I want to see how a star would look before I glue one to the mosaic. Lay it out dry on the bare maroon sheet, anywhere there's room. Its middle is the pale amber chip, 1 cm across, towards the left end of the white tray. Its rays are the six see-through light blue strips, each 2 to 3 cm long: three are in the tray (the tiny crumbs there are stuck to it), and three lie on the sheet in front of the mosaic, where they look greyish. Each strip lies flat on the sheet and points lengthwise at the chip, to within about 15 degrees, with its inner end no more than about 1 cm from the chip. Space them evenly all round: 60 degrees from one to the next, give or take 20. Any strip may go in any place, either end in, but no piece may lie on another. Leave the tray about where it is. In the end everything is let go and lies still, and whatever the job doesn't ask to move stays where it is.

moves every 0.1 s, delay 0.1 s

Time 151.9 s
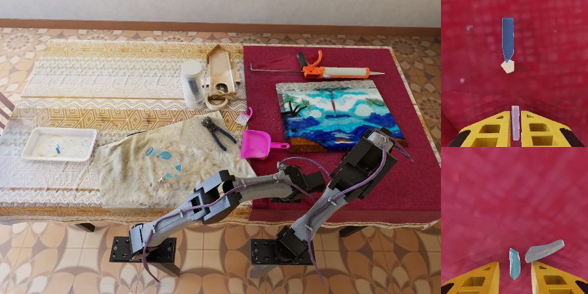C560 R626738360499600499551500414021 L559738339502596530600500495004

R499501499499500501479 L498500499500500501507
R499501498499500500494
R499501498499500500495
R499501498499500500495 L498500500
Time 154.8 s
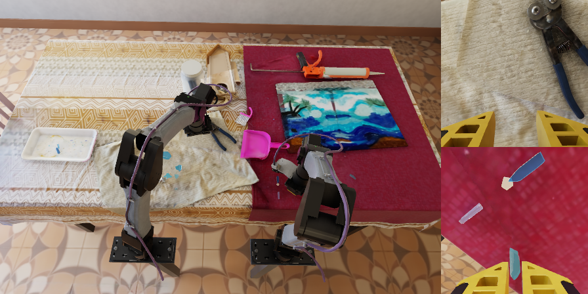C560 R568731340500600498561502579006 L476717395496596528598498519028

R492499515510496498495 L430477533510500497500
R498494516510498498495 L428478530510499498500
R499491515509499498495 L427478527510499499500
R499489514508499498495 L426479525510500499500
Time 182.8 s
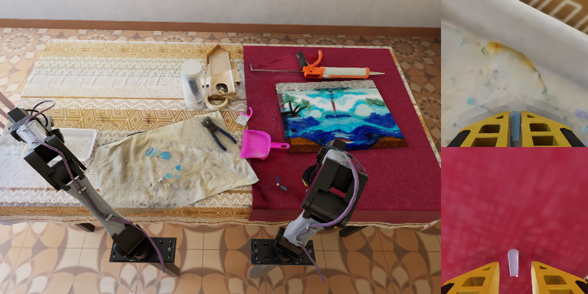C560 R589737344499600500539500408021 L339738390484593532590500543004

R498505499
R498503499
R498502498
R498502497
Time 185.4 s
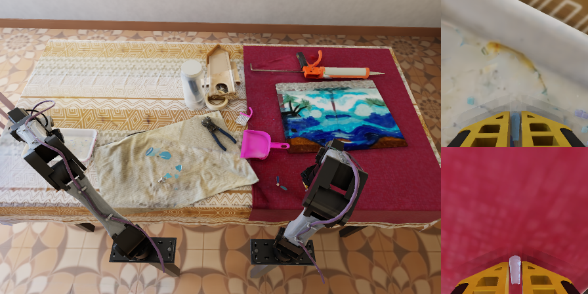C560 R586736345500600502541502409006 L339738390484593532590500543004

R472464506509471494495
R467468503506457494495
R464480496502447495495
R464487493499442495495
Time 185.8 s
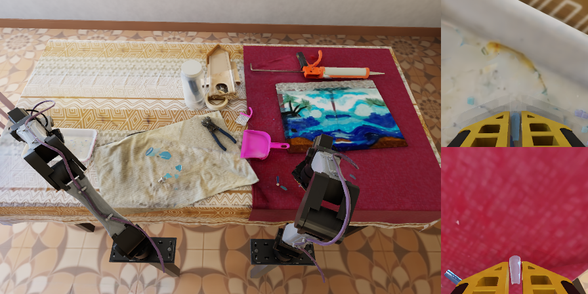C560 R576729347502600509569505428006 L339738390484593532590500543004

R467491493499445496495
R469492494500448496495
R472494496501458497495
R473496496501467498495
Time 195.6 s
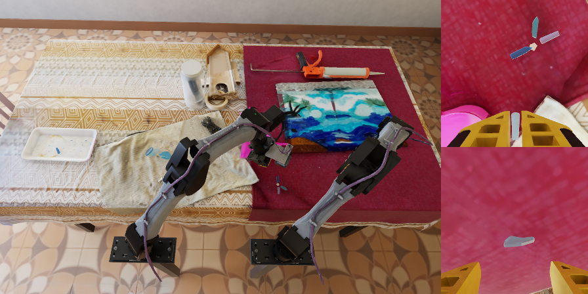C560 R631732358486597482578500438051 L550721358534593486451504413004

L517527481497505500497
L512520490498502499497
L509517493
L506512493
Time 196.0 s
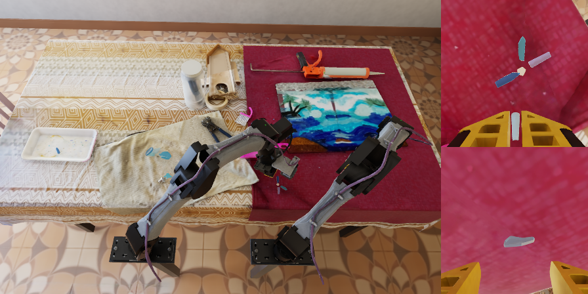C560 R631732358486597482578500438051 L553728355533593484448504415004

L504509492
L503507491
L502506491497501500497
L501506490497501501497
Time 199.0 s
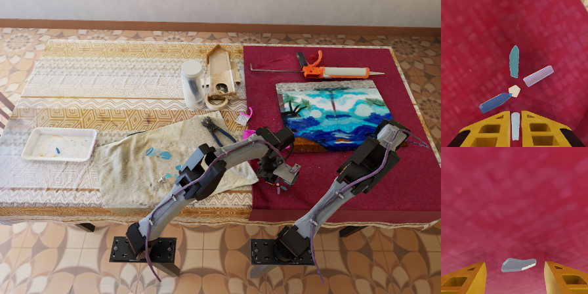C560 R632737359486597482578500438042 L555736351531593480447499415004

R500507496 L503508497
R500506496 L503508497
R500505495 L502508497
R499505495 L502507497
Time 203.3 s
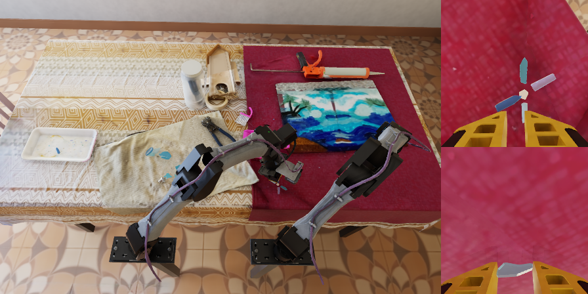C560 R631727355494599491577498436023 L558725352539591486447509415009

R514432513541498464500 L449436538506491493500
R514467516538497469500 L433438548506485494500
R514498518535496473500 L423452547504481497508
R516507521535496474500 L423462542503479499508
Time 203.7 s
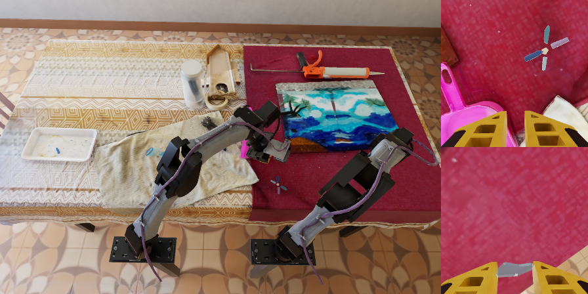C560 R628721350517597517576498435023 L541710369546589497462517409013

R518503524537496472500 L424478537500477500509
R522494528539496469500 L423490536499475502505
R527476532541496465500 L420497535498471502506
R530461534542496463500 L419496536499469502500
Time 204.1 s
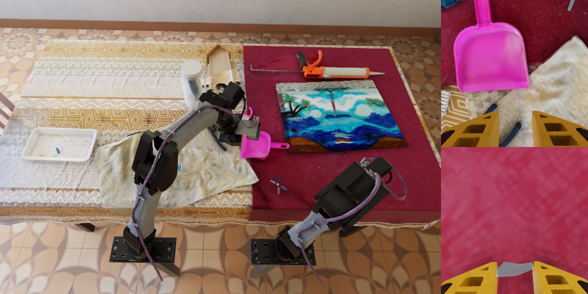C560 R626737347530588537575502434023 L516709382543590505487511402023

R526460530538496466500 L419493535501466502507
R520462526534496470500 L419490536502465502505
R517467524529496475500 L418490532502463502506
R514471521525496480500 L416492529502462502500
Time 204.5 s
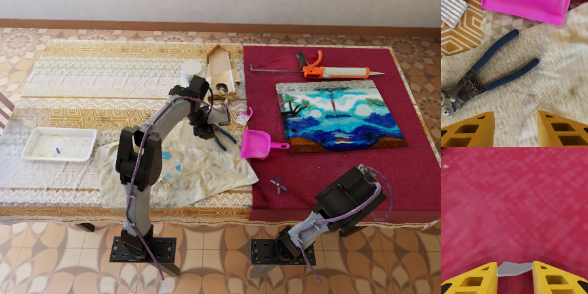C560 R630736350548564559577502436023 L486713395536592515527505404031

R511475517518497485500 L414493524501461503500
R508478514513497489500 L413493522501460503500
R505484512510498492500 L412489518502459503500
R504490511509498493500 L411488514502459503500
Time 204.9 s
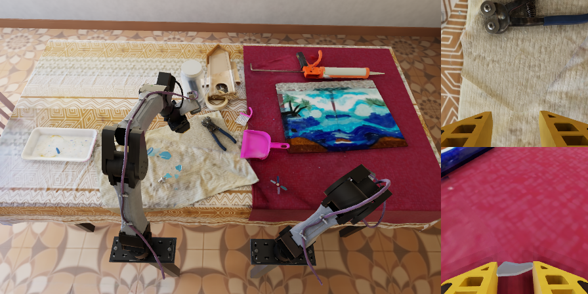C560 R631736352552556564577502436023 L462715401528593523559502419032

R502493509507498494500 L410487509502459503500
R500496507505498496500 L410486507503459503500
R498498505504498498500 L409486503503459503500
R497500504503498499500 L409487501503459503500
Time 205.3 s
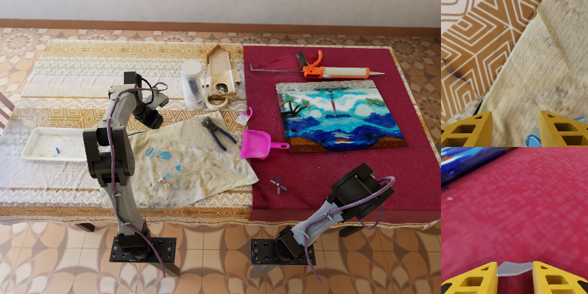C560 R633736354555550567577501437023 L430715403515594529589500455032

R496501503 L409487499502460504500
R495501502 L408488499502461504500
R494502501 L408492496501462503500
R494502501 L409502488498463502500
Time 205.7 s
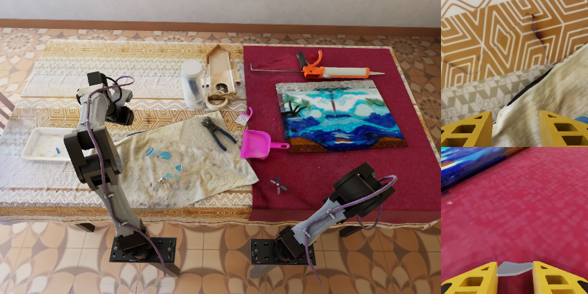C560 R633736354555548568578500437023 L401712403501593536600501493032

R494502501 L411508479496464501500
R494502500 L413509475496466500500
R493502500499499503500 L415508472497468501500
R494502500 L416508470497470501500
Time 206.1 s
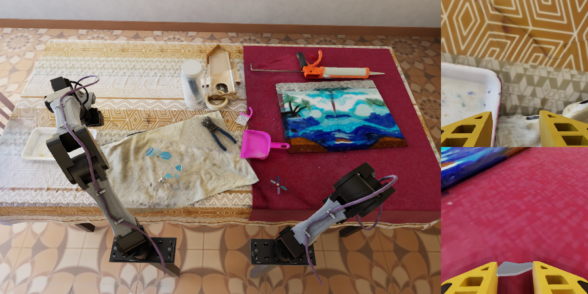C560 R633736354555548568578500437023 L376715398492594533597500524032

R494502500 L421512467497473501500
R494501501 L426516466497476501500
R494500501 L440523468496480500500
R495500501 L450527472496483500500
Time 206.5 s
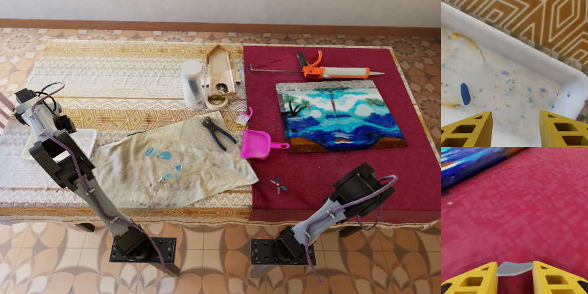C560 R633736354555548568577501437023 L351720388485594530588499548032

R497500500 L466529481497489501500
L476529488498493502500
L483521495499496504500
L486516498499498504500
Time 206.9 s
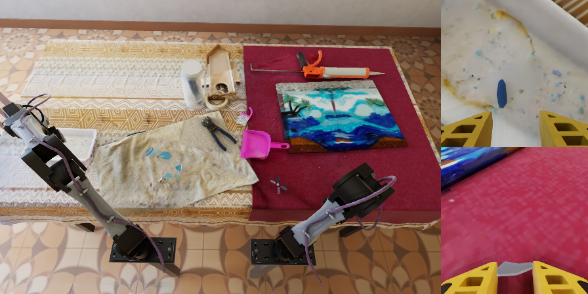C560 R633736354554549568577502437023 L344728384485595527583497555032

L491513498499498504500
L493510496498498503500
L494507496498498503500
L495506495498498503500
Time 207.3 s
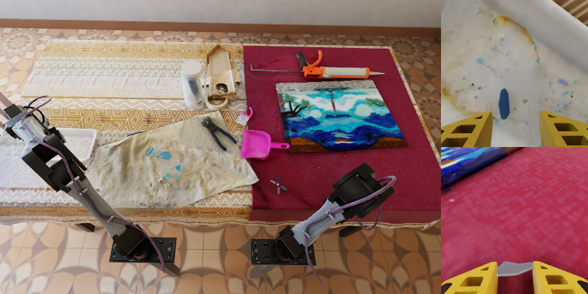C560 R632736354554549568577502437023 L343730384485595527583498555032

L495506495498498503500
L495506495498498503500
L495505495498498502500
L496502497
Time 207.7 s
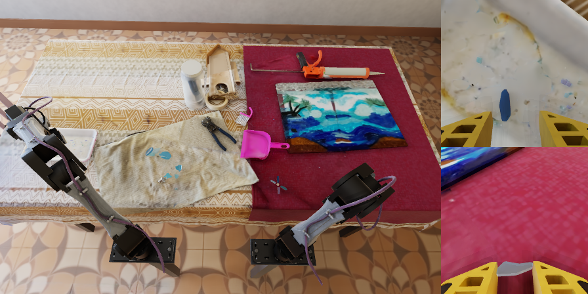C560 R632736354554549568577502437023 L342732384484595526583499555032

L497500498
L498500498
hold
hold
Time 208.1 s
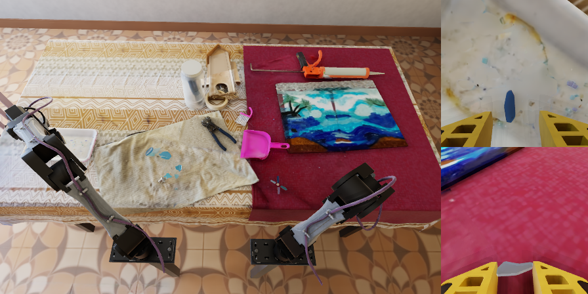C560 R632736354554549568577502437023 L342731384482595526583500556032

hold
hold
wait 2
R500500501500499500509 L500504499500500500490
R500500501501499500509 L498508498500499499490
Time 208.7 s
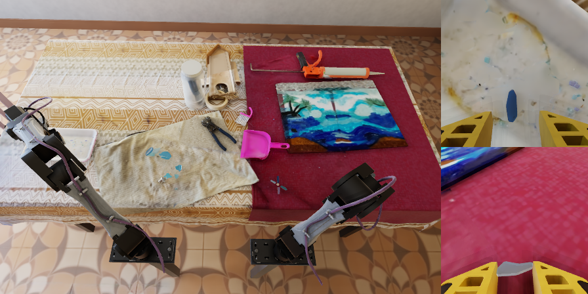C560 R632736354554549568578502437025 L341732383482595526582500557028

R500500501501500500506 L497512498499499499494
L495513498
L496514500
L497513501
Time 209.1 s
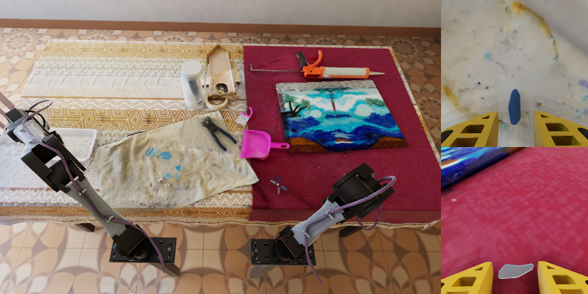C560 R632736354554550568578502437031 L341735382483596524582500557023

L498511502500500500500
L498510502
L499507501
L498504502
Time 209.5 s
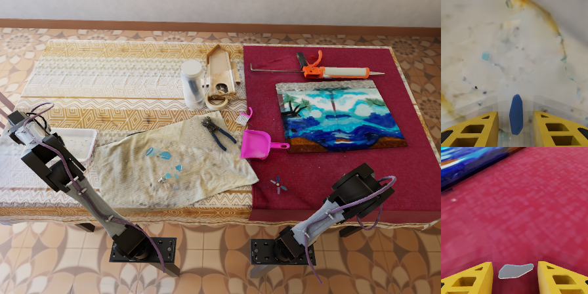C560 R632736354554550568578502437031 L341738382484596524582500557023

L498502501
L499502501
L499502501
L499502501
L499502501
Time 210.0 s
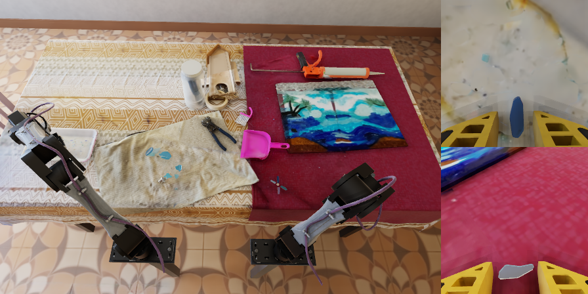C560 R632736354554549568578502437031 L340738382483596524582500557023

hold
hold
R502493500501500498500 L500501501500500500478
R504485502502500496500 L500501500500500500478
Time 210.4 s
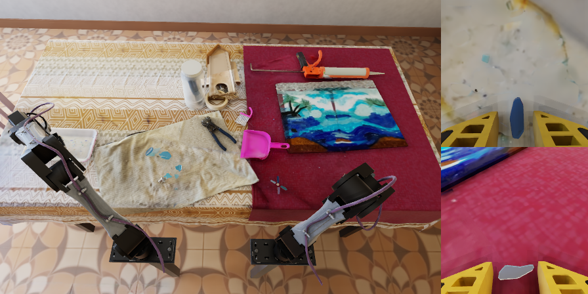C560 R632736354554549569578502437031 L340738383483595524582500558009

R507472504504500493500 L501501500499500499492
R509460505506500490500 L500501500500500499492
R510448506508500487500 L500501500500500499492
R514436508511500483500
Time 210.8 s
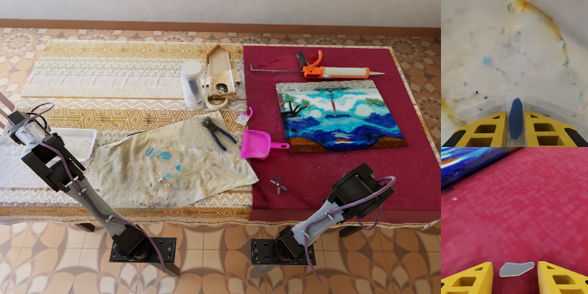C560 R631735353553550568578502437031 L340738383483595525582500558009

R517430510513500480500
R517429511513500480500 L501501499
R515432509511503482500 L501501498
R514433507510506483500 L502501498
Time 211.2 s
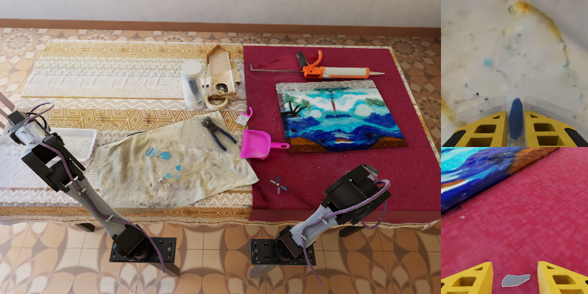C560 R633727354556544570578500437031 L340738383482595525582500558009

R514447505503515490500 L502501498
R514463502497523498500 L502501498
R515477498490534509500 L502501498
R520482495486544516500 L501501498
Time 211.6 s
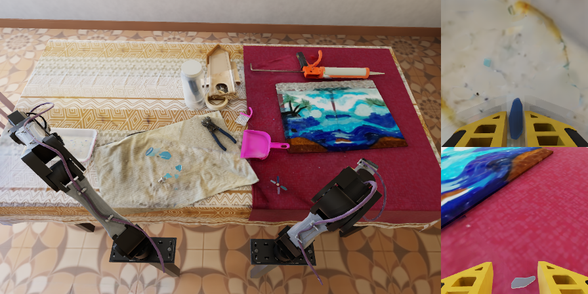C560 R630725356561554559570499428031 L340738383482595525582500558009

R521480491487551521500
R518480484488556524500
R512487478490557529500
R505498475491557533500
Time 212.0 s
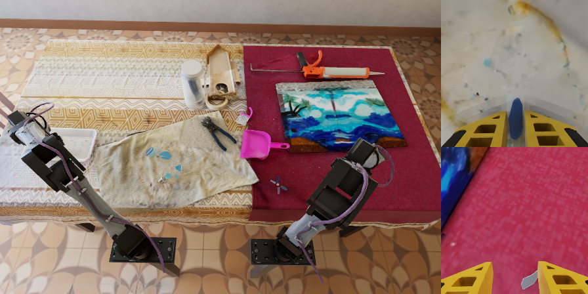C560 R636723359561577521531502405031 L340738383482595525582500558009

R497501474496555535500
R494498477500555535500
R493494480507552533500
R495492484511550530500
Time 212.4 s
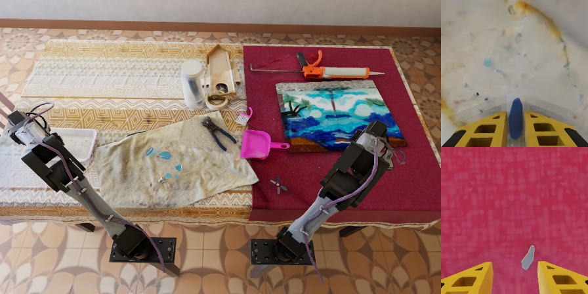C560 R636727355526596493474500403031 L340738383483595525582500558009

R494492488514544526500
R495491496515538522500
R497497501513526514500
R501503504510517507500
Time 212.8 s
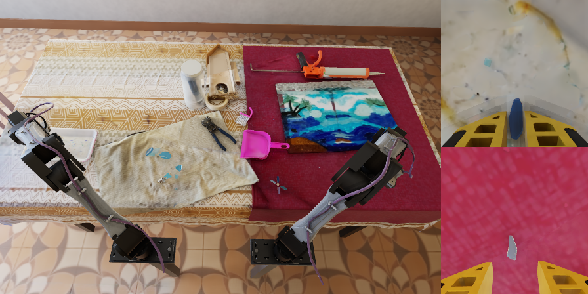C560 R633730351502600496443498418031 L340738383483595525582500558009

R505503505507509501500
R507504504505505499500
R511500504505503496500
R515496505505502494500
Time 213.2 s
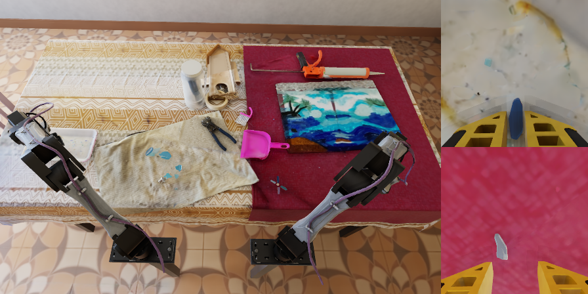C560 R630734350495600497438495422031 L340738383483595525582500558009

R517492505505502494500
R517491506505502493500
R517491505505501493500
R517491505505501493500
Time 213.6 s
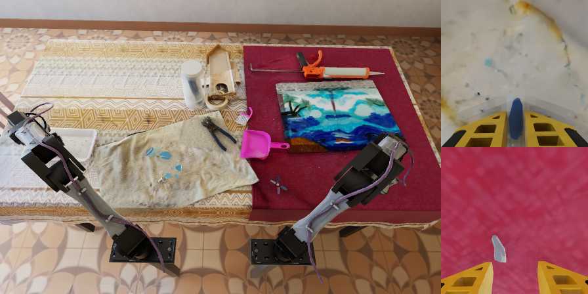C560 R631734351496600498437496422031 L340738383483595525582500558009

R515491504504501494500
R511491504503500495500
R507491504502500496500
R505491504502499497500
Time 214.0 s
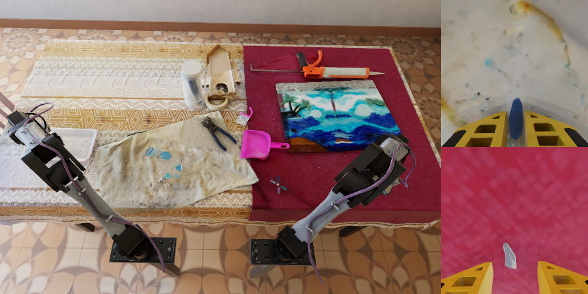C560 R633734351499600501436499423031 L340738383483595525582500558009

R504491503
R503492503
R503492503
R503492503
R503492503
R502494502
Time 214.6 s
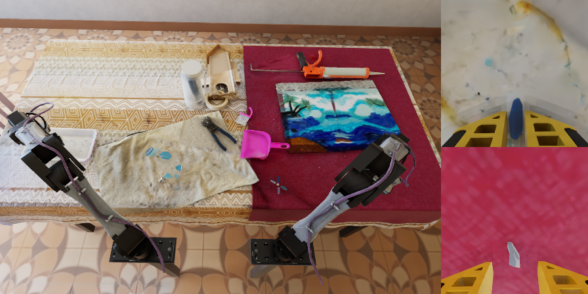C560 R634733352500600502436501423031 L340738383483595525582500558009

R501497500
hold
R499502499
R499502499
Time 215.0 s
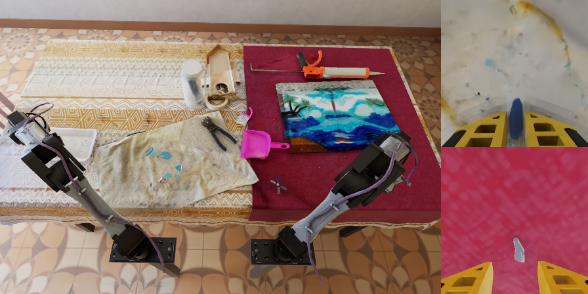C560 R634732352501600503436503423031 L340738383483595525582500558009

R499501499
R499501499
R499501499
R499501499
R499501499
R499501499
R498504500499497501491 L499490501501500502492
R496508500499493501491 L498480501502500503492
R496512501498491502494 L497466502504500506492
R495516501498491502500 L496453503506500508492
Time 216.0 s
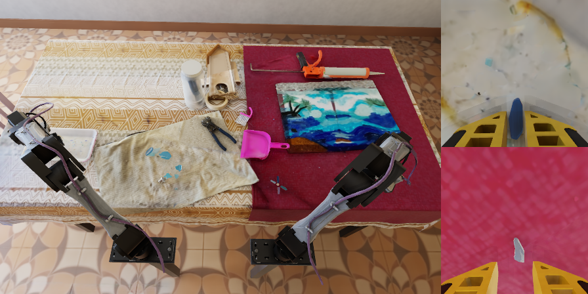C560 R634732352501600503441503420022 L340738382483595525582500558009

R495519501498493503500 L496441503508500509492
R495523501497495503500 L494429506510500512492
R495524500497497503500 L508413517513501514492
R495526500497498504500 L523399527515503516492
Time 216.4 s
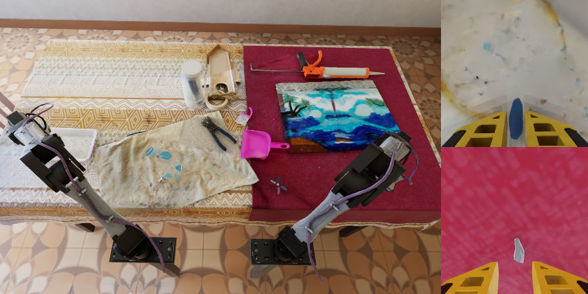C560 R635732352501600503444503417022 L343732380482595524581500558009

R495525499497499504500 L546396535515506516492
R494524499497499504500 L565398544516510515492
R494523500497499503500 L578419544514513511492
R494524500497499503500 L580437539512514508492
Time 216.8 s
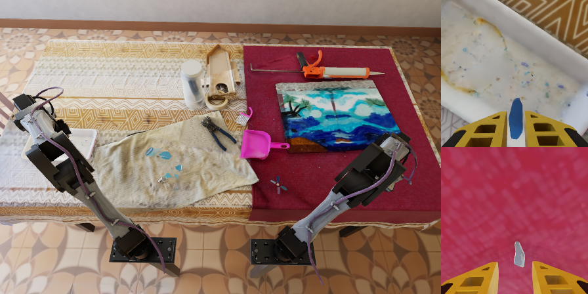C560 R635733353501600502444502417022 L361714389479592532587502550009

R494524499497499503500 L578457531509514506492
R494523498497499504500 L577467528508514505492
R493523498497499504500 L579470526508516505492
R493523498497499504500 L580467527510517505492
